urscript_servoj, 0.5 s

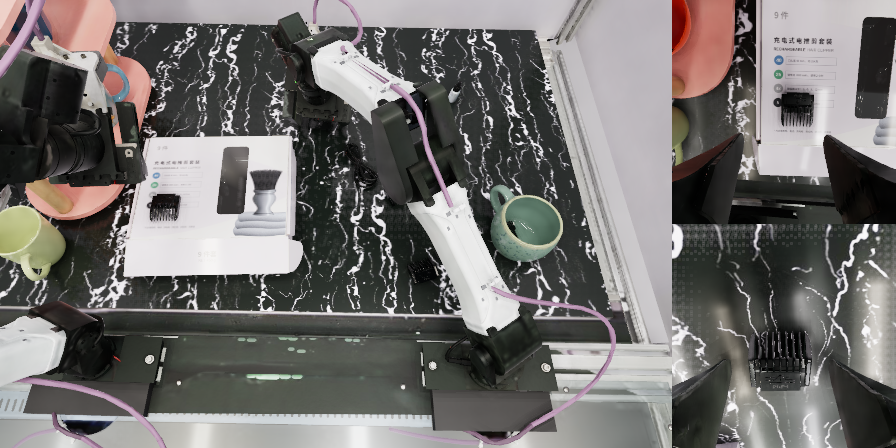R joints 32 150 133 -51 17 35, 492 -26 18, 47 -6 -88, -10 -100 1, 79. L joints -23 58 59 -54 -18 -21, 236 248 210, 65 5 -76, 7 -100 -1, 64. Camera -103 -67 724, 45 0 -90, 2 -100 1
servoj([0.5652, 2.6227, 2.3205, -0.8823, 0.3050, 0.6071]) # right
rq_move(22) # right
servoj([-0.4025, 1.0080, 1.0213, -0.9391, -0.3116, -0.3729]) # left
rq_move(66) # left

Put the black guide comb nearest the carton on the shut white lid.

servoj([0.5522, 2.6335, 2.2773, -0.8551, 0.3252, 0.6299]) # right
rq_move(20) # right
servoj([-0.2395, 0.7878, 0.9823, -1.1371, -0.1599, -0.2119]) # left
rq_move(64) # left
